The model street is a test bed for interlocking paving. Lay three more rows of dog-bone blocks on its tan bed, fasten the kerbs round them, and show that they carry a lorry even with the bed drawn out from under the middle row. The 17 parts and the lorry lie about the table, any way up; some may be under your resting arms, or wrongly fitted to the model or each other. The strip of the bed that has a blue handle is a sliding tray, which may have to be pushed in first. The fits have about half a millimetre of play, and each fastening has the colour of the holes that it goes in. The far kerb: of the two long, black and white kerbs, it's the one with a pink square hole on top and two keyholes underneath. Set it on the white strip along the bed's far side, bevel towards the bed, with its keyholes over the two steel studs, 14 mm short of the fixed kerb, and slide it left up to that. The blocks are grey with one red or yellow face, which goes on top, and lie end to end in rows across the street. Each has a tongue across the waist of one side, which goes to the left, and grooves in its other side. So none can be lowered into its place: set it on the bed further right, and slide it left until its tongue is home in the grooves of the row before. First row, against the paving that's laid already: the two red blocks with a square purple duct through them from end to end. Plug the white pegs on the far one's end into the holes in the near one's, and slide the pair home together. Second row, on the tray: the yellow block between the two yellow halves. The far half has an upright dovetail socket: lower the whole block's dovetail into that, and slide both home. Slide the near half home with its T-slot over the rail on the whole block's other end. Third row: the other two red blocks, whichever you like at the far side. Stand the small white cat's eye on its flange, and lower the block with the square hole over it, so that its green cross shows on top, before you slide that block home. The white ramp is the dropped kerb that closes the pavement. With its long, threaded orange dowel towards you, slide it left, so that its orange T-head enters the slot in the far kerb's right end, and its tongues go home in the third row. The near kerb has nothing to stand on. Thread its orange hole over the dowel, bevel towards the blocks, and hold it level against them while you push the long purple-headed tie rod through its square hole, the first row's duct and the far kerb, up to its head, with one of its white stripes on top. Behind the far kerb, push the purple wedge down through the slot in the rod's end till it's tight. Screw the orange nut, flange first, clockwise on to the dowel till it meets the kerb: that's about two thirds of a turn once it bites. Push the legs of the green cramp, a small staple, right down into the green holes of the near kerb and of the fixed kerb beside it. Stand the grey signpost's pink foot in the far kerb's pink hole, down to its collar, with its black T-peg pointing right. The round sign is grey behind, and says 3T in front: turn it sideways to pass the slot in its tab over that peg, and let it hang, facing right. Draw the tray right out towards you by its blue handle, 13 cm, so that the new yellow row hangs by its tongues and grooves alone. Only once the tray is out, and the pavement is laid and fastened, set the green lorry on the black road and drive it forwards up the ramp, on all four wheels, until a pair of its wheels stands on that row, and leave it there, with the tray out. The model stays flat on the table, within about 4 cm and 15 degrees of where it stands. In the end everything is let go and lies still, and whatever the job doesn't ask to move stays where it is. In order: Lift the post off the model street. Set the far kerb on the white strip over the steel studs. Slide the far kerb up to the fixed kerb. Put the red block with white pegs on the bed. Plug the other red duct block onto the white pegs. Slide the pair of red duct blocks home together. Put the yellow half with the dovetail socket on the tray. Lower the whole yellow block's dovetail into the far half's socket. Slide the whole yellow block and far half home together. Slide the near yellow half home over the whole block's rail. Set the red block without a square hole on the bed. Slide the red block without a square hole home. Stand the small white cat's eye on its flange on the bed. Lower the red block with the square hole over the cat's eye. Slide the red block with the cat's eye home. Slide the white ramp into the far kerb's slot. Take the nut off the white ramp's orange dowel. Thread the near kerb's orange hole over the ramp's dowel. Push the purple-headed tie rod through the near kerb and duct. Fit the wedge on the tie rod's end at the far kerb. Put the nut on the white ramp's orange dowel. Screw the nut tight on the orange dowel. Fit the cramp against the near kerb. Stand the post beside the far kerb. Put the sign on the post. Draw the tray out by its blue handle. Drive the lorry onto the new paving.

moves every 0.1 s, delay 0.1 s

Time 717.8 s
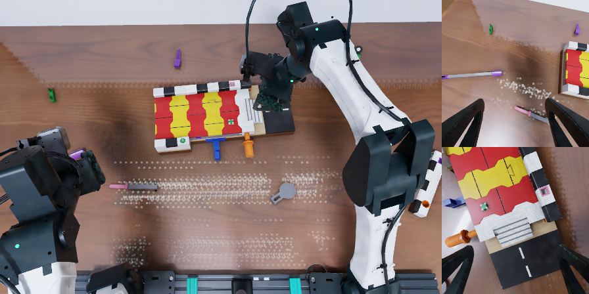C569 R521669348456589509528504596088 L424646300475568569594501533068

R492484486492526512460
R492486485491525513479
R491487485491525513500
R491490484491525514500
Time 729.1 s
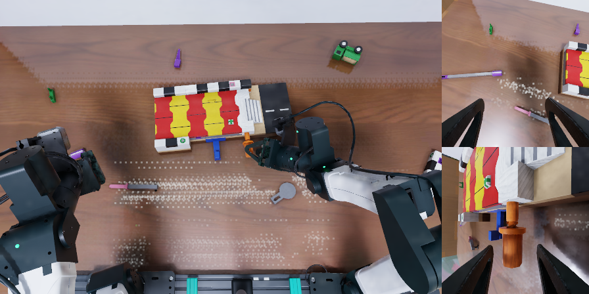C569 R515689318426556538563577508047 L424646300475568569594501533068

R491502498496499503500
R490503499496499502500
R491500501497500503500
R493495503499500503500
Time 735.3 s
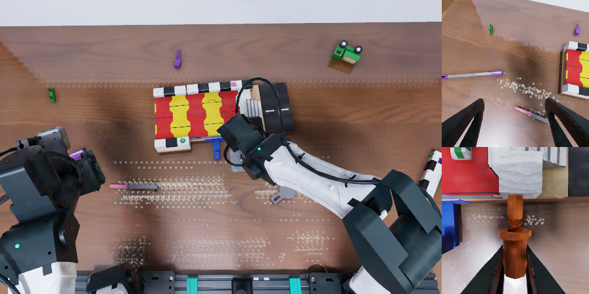C569 R515692317499592540600497509021 L424646300475568569594501533068

R502498504506499476500
R502498503506499477500
R501498503506499478500
R501498503506499478500
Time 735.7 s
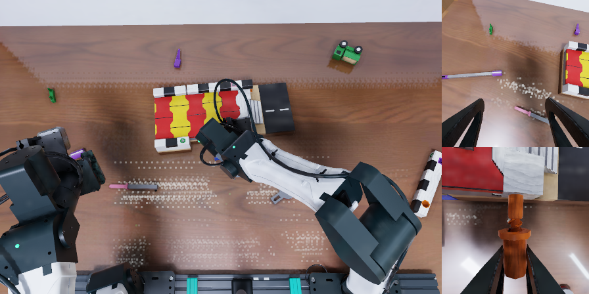C569 R516692317522588541595471510021 L424646300475568569594501533068

R501498502506500477500
R501498502506500477500
R500498503507500478500
R500498503507499478500
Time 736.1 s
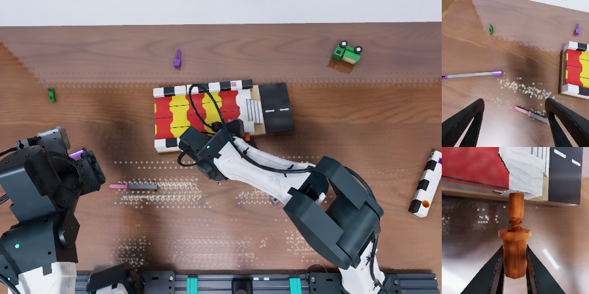C569 R517691316543580543585448511021 L424646300475568569594501533068

R500498503507499478500
R499498504508499479500
R499499504507499486500
R498499504507499493500
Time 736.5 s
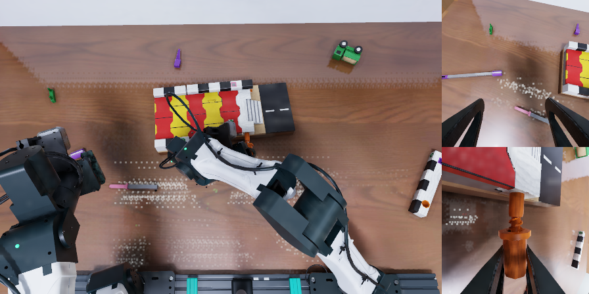C569 R518691316560566545570429510021 L424646300475568569594501533068

R498499503505499497500
R498499503504498498500
R498499503503498497500
R499499502503498497500
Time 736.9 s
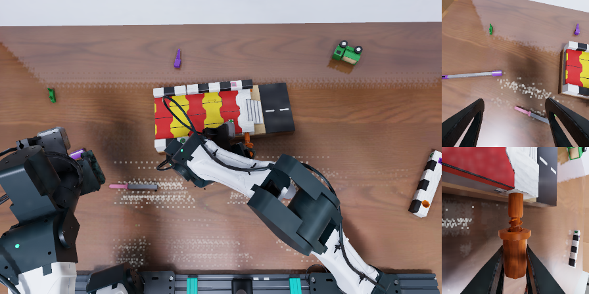C569 R518691317562564545569428508021 L424646300475568569594501533068

R498499503503498497500
R498499503503498497500
R498499503503498497500
R498499503503498497500
R498499503503498497500
R498499503503498498500
R498499502502498498500
R499499502502498498500
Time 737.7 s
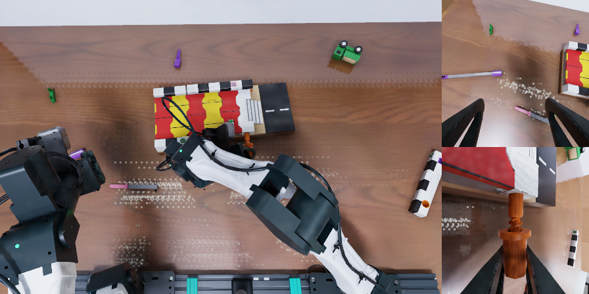C569 R518691317563563546568427508021 L424646300475568569594501533068

R499499500502498497500
R499498499502498495500
R499498497503498494500
R499498496503498494500
R499498497503498496500
R498499498502499497500
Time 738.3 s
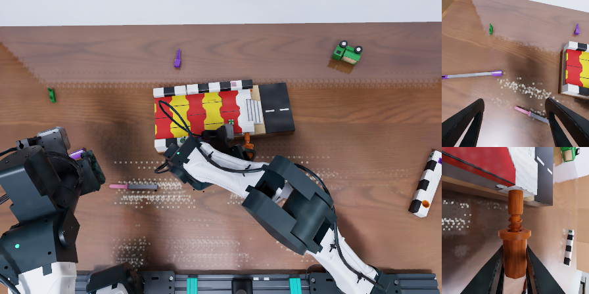C569 R518690316565560547565424507021 L424646300475568569594501533068

R498498499
R498499499
R498499500
R498499500
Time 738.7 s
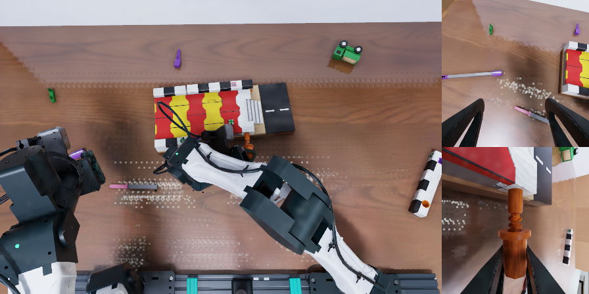C569 R518690316566559547564423507021 L424646300475568569594501533068

R498499500
R498499500
R498499500
R498499500
R498499500
R498499500
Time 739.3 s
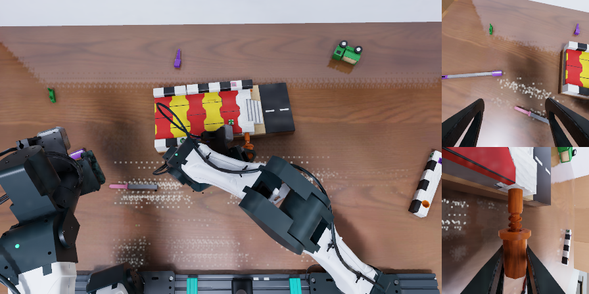C569 R518690316566558547563423507021 L424646300475568569594501533068

R498499499
R498499500
R499498497
R499498494
R499498491
R500498487
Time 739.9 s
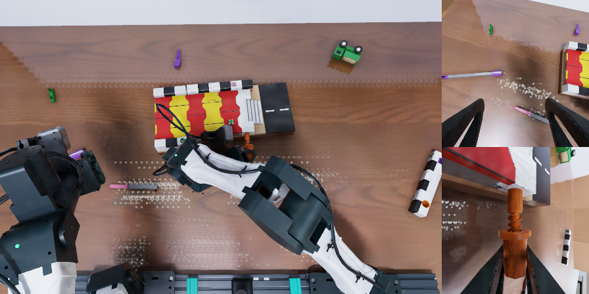C569 R518690315566557548563422506021 L424646300475568569594501533068

R501498484500499502500
R502498482500499503500
R503496484499500504500
R503496487498502505500
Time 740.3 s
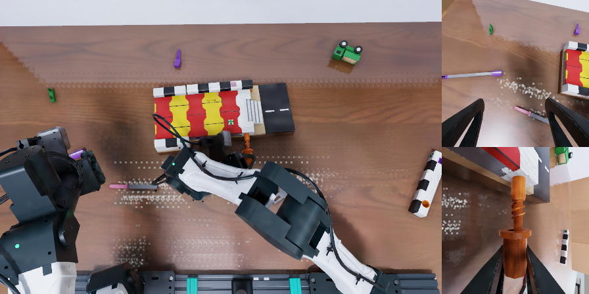C569 R517691312566555550561421507021 L424646300475568569594501533068

R504496487498502506500
R505495487498502506500
R506494486498502506500
R509491489498503505500
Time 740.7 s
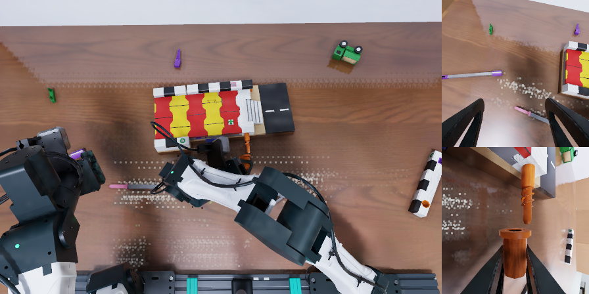C569 R516692309564558551563423508021 L424646300475568569594501533068

R510490494499504505500
R510490497500504504500
R511491498500504503500
R511491499500503502500
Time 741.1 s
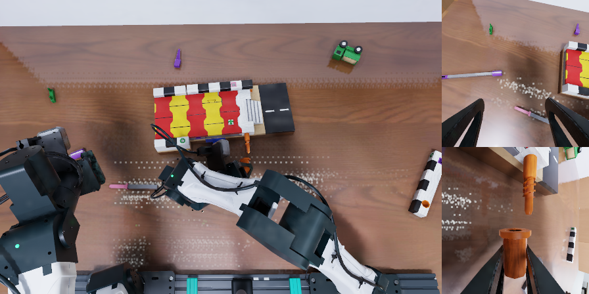C569 R515692307563560550565425509021 L424646300475568569594501533068

R511491499500503502500
R511491499500503502500
R511491499500503502500
R511491499500503502500
R511491499500503502500
R508492500501503502500
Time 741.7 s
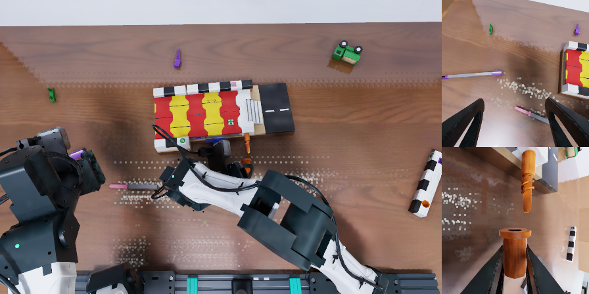C569 R516691306563560550565425509021 L424646300475568569594501533068

R505495501
R505498501
R505500501
R505500501
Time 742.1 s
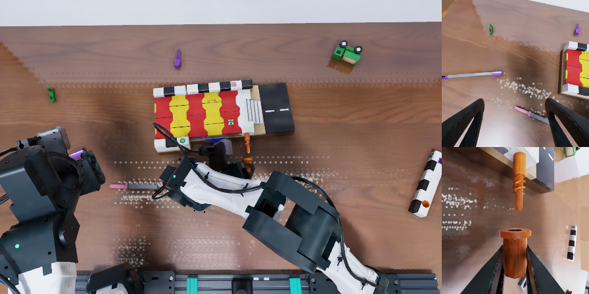C569 R516690306562561550567426508021 L424646300475568569594501533068

R505500501
R505500501
R505500501
R504499501
R503499501
R502499500
hold
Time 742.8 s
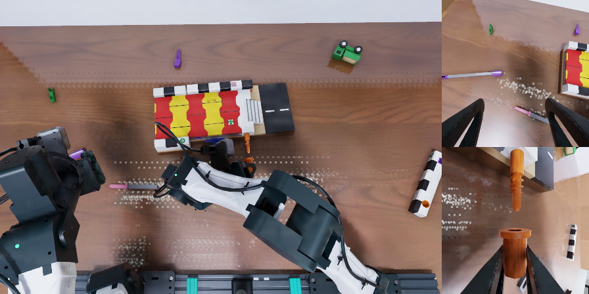C569 R517690306562561549567426507021 L424646300475568569594501533068

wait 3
R502490500499500508500
R503482499499501516500
R501466499498501519500
R499457498497499517500
R507463502494500513500
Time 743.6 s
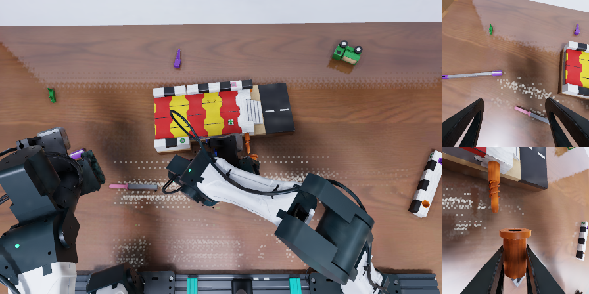C569 R519682307552570549579439503021 L424646300475568569594501533068

R519471506490501510500
R529491512488503509500
R532506514487503511500
R525514510488500510500
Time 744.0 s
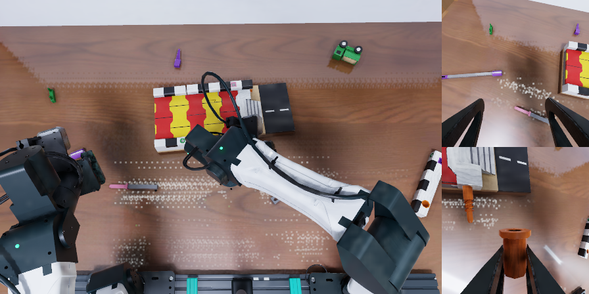C569 R526671310544580542588452499021 L424646300475568569594501533068

R525518509488498511500
R525520510490497513500
R524518509491497512500
R526517508493496513500
